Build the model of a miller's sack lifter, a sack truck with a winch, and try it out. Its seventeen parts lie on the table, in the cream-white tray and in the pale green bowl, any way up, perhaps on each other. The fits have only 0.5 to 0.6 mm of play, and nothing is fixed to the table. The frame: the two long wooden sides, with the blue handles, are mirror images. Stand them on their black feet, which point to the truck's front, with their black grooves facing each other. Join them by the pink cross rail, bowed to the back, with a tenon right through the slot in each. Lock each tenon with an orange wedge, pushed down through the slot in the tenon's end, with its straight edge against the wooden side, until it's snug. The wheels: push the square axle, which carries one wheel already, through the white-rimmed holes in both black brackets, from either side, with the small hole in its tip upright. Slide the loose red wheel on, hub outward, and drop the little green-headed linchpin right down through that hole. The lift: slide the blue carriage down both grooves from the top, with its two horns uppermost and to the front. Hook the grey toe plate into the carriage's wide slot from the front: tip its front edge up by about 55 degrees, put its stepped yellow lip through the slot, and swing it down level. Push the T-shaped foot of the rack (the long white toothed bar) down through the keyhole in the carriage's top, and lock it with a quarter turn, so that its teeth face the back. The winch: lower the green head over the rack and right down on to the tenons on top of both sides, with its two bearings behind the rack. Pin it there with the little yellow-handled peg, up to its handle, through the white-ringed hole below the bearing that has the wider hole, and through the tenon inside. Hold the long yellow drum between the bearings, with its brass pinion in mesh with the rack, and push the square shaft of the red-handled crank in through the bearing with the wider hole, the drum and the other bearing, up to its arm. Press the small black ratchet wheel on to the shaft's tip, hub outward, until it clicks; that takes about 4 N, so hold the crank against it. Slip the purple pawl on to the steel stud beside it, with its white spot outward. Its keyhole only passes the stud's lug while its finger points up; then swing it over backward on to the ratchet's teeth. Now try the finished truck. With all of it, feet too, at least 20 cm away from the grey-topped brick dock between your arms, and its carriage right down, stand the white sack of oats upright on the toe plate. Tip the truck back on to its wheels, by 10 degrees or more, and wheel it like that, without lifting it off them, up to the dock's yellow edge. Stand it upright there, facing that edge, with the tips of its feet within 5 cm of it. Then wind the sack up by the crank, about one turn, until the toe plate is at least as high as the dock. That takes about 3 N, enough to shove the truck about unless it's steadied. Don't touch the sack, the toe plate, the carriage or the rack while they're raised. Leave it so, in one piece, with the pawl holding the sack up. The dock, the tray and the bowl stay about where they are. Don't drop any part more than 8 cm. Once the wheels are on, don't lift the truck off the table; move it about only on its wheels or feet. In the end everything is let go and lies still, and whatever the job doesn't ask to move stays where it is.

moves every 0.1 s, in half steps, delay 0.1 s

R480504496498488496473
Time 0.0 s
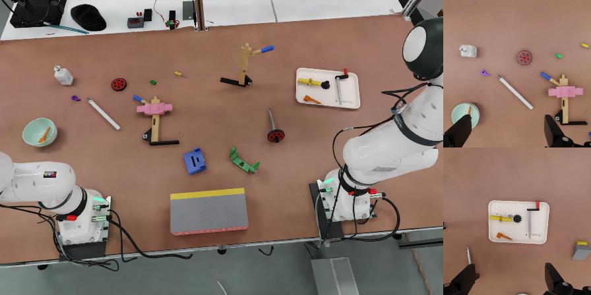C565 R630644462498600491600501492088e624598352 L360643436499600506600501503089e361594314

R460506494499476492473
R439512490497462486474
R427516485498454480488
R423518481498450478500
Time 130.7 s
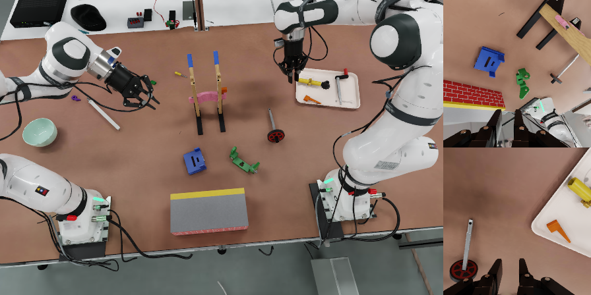C565 R580729436518587453591502540025e614610374 L441692380567570475559468574020e356594295

R587544514503444494500
R585548512502444496500
R583550509504444496500
R584552507504446496500
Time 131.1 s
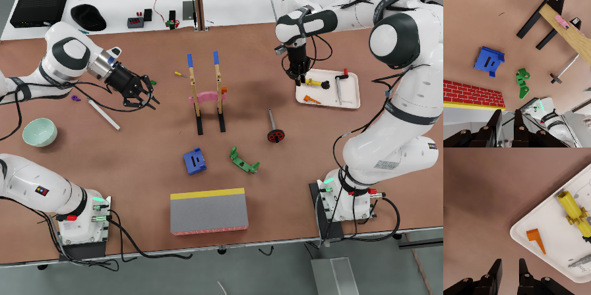C565 R590736438531586460577503564025e615611375 L441692380567570475559468574020e356594295

R578552503504448496500
R572552498504448496500
R563548494504460496500
R557546489504472496500
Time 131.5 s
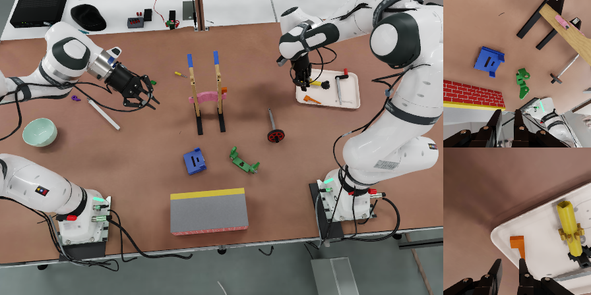C565 R598745438539587469558502582025e616611376 L441692380567570475559468574020e356594295

R545526494502484496500
R536512499504492496500
R528500506504494496500
R523496510504496496500
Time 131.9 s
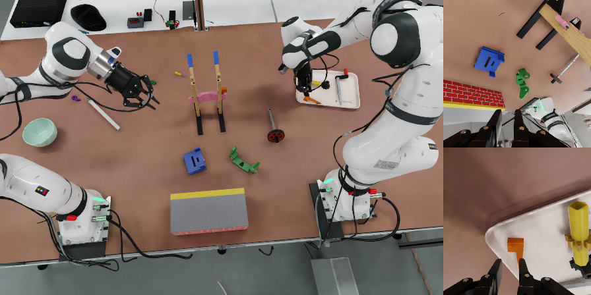C565 R601750436541587472552503586025e616611376 L441692380567570475559468574020e356594295

R523496510504496496500
R523496510504496496500
R519496508504496496500
R514496503
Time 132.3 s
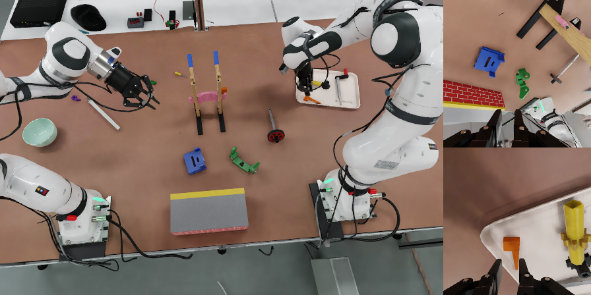C565 R603750437543586473550502586025e616611376 L441692380567570475559468574020e356594295

R506496499
R502494496
R500494496
R500492498
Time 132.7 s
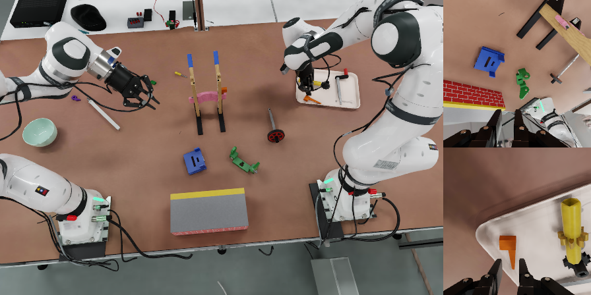C565 R604750437543586474550501587025e617611376 L441692380567570475559468574020e356594295

R500492498
R500494498
R500496498
hold
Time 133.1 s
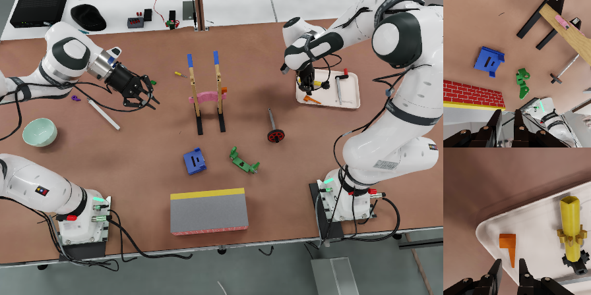C565 R604749437544586475549500587025e617610375 L441692380567570475559468574020e356594295

hold
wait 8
R502512498
R507522495
R513532493
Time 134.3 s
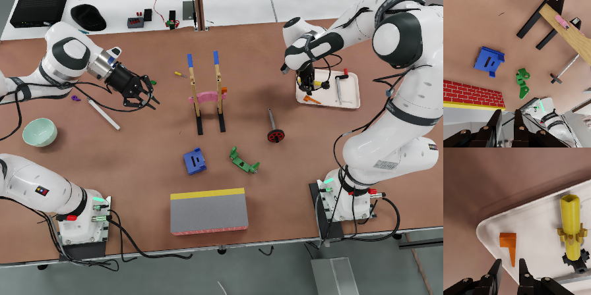C565 R605749437544586475550500587025e617610375 L441692380567570475559468574020e356594295

R517540491
R516534495
R514536497
R512534501
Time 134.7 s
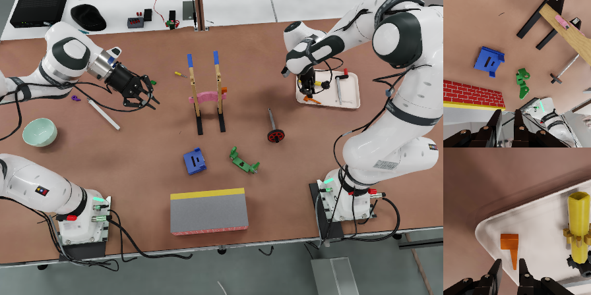C565 R606752435544586476549499587025e617610375 L441692380567570475559468574020e356594295

R512534501
R510530503
R510530501
R512530501
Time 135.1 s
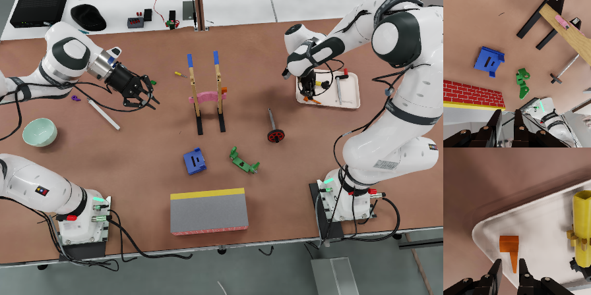C565 R607755434544586476549499587025e617611376 L441692380567570475559468574020e356594295

R512532501
R512530501
R510526503
R508522505
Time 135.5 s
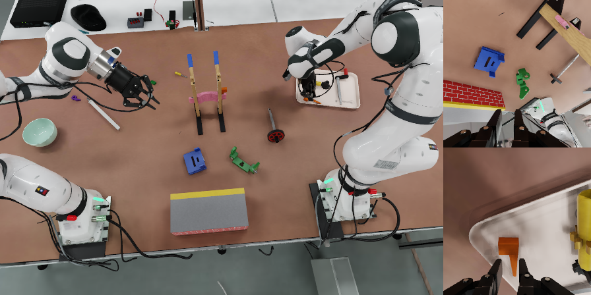C565 R608757434544586476549499587025e617611376 L441692380567570475559468574020e356594295

R506518505
R506518505
R504516504
R501512506
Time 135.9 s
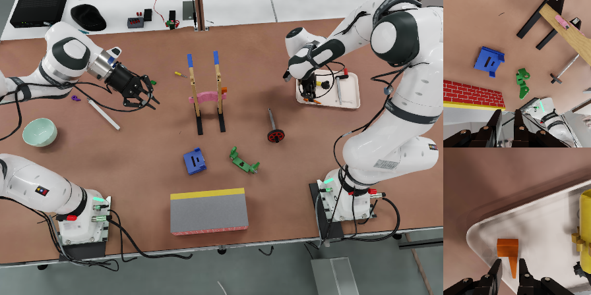C565 R609758433544586475549500587025e617612377 L441692380567570475559468574020e356594295

R499506506
R497500508
R499498508
R500496504
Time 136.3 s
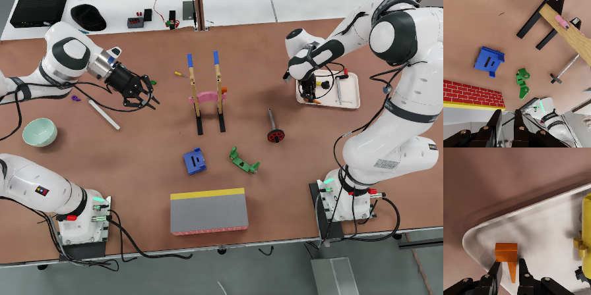C565 R609760434544586475550500587025e617613378 L441692380567570475559468574020e356594295

hold
hold
hold
hold
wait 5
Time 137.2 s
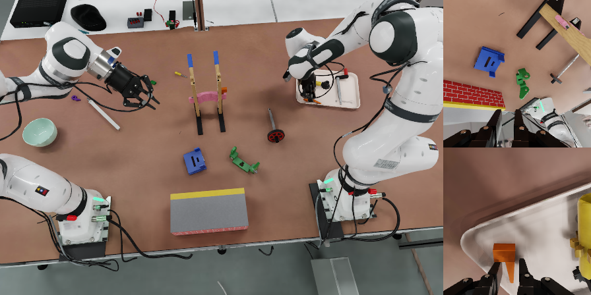C565 R609759434544586475550500587025e618613379 L441692380567570475559468574020e356594295

R500498498498500500474
R498498500498500500474
R498500500500500500475
R496500502500500502488
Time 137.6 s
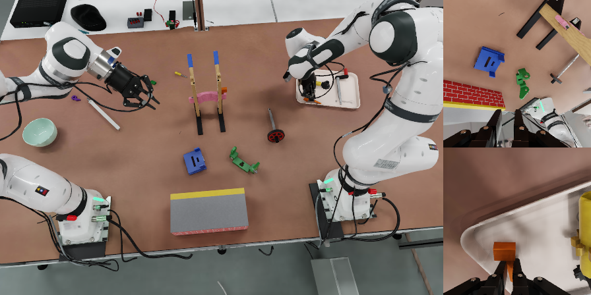C565 R609759434544586475550500587012e618613379 L441692380567570475559468574020e356594295

R496500500500500502488
R496500500500500502488
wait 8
R498492500
R498482500
R498466500
R500448498
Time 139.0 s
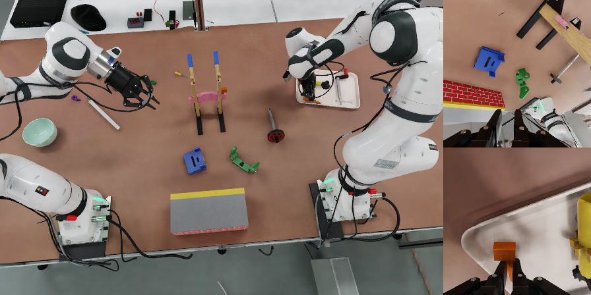C565 R609759435543586475550500587011e618613378 L441692380567570475559468574020e356594295

R503436494
R505430492
R505442490
R505458488
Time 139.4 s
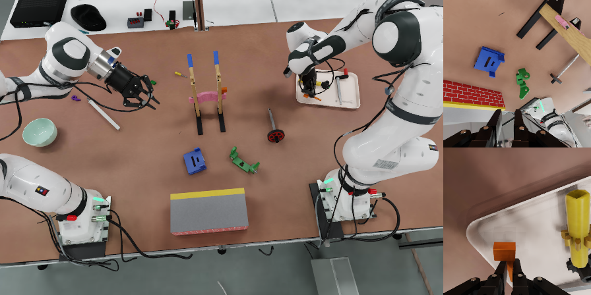C565 R608754436543587475550501587011e618611376 L441692380567570475559468574020e356594295

R507474485
R508482483
R507486485
R505488488
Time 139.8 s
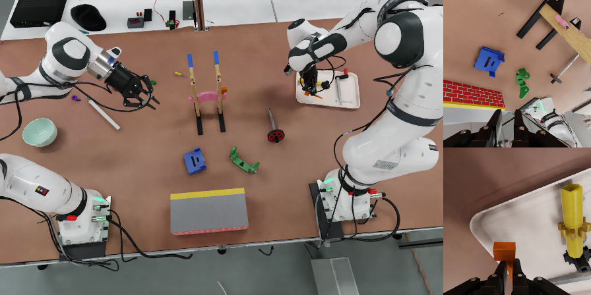C565 R608751435543587474550501587011e618609374 L441692380567570475559468574020e356594295

R505492492
R502496496
hold
hold
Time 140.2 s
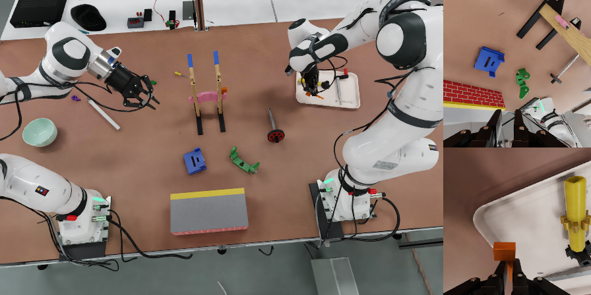C565 R609749434543586474550500587011e618608372 L441692380567570475559468574020e356594295

hold
R498502504
R498502504
R498502504
R498502504
R498502504
R498502504
R498502504
R498502504
R498502504
R498502504
R498502504
R498502504
R498502502
R500504502
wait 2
R473500488501500508490
R446494475504500518490
R412488456507500529490
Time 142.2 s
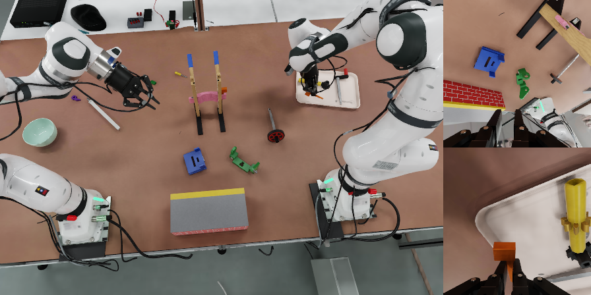C565 R607749434541588474550502586011e617608371 L441692380567570475559468574020e356594295

R393476438509498535490
R386464426511496539490
R391458420513496539490
R397456418515498539490
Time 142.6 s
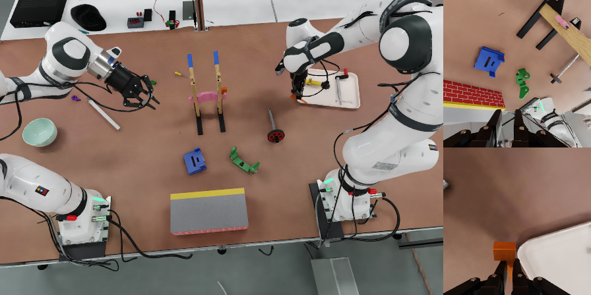C565 R587749428521595476549510586011e616605366 L441692380567570475559468574020e356594295

R401460419515498539490
R405464421515498537490
R404468423517498538490
R404470425517500538490
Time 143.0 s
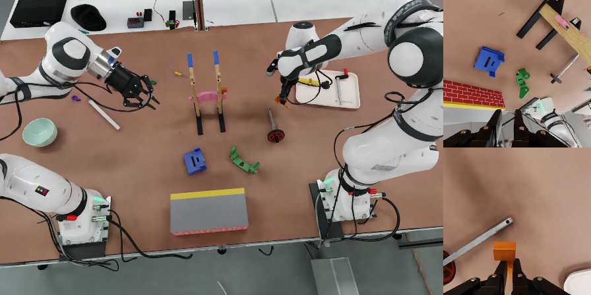C565 R566744418497598481546518587011e614599354 L441692380567570475559468574020e356594295

R404472425515500537490
R402472425515500535490
R400472427515498535490
R398472429517498536490
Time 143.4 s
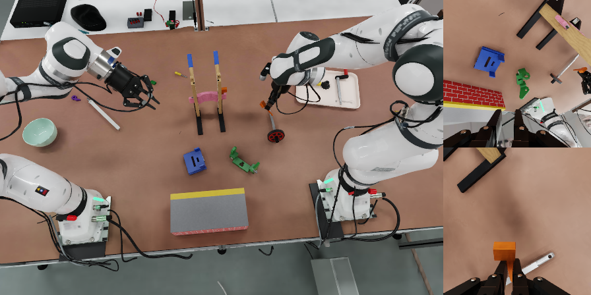C565 R547740408473595486541524588011e611597344 L441692380567570475559468574020e356594295

R398472429515498535490
R398474429515498531490 L510504499506506501507
R396474430513500529490 L520508498514510501507
R394474432510500519490 L536514497526518502507
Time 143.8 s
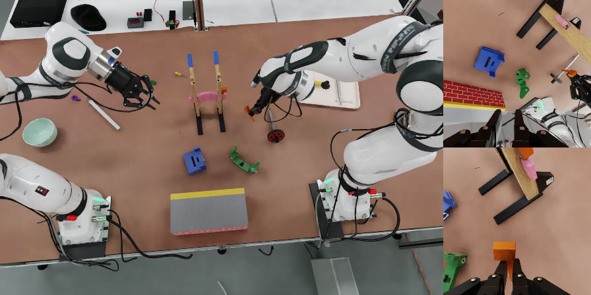C565 R528736398453588492535527590011e608596338 L442692379567570476560468573023e356594295

R389474434505498509490 L549516496532524503500
R379472437 L557518493536528503500
R369474438 L559520493538530505500
R371480438 L559520495540532506500
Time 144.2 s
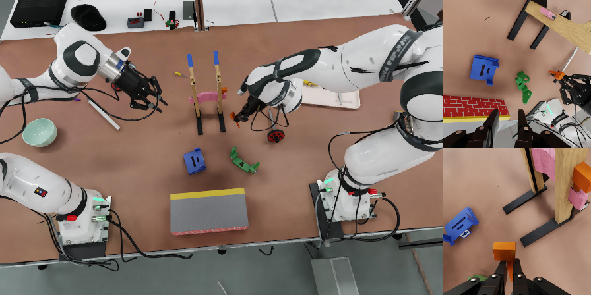C565 R512731388447585495532525591011e606596336 L448694378563575480568458560027e357594294

R375490441 L556522497540532506500
R392496452 L556522499540532506500
R405500461 L554522501540532506500
R436506478 L556524501540534506500
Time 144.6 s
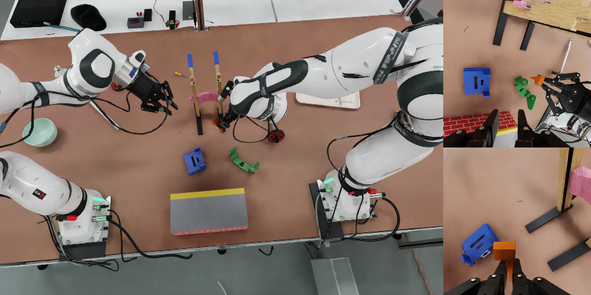C565 R495727379447585496532525591011e602598338 L457696377559579487577450540027e359594295

R461508490 L556524501539534508500
R480510498 L556526503539534508500
R488508501 L556528505541534508500
R492506501 L554534507541534508500
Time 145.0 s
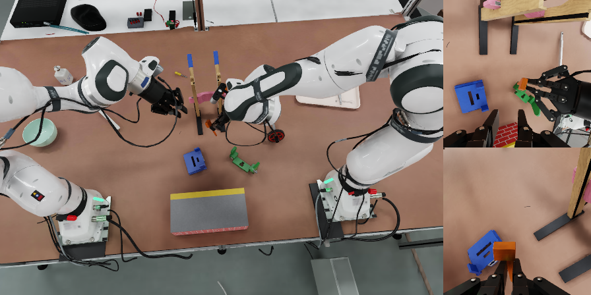C565 R489727377447585495532526591011e600599342 L465699376556582494582445517027e361594296

R492506501 L551538509541534510500
R492506501 L545542510537532509500
R494504499 L541542512534528507500
R496504500 L537546511522520506500
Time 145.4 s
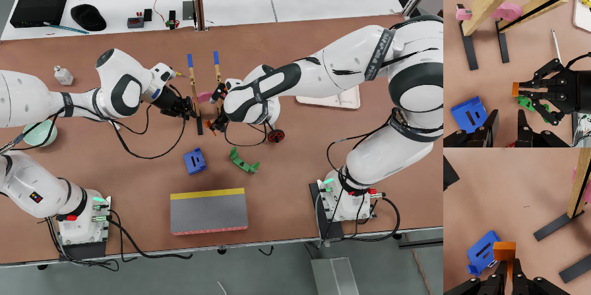C565 R489728377448585495533526591011e599599343 L472704375554584503584447495027e365594300

L537550511514514505500
L529536511506510503500
L523522512504506500500
L517508510
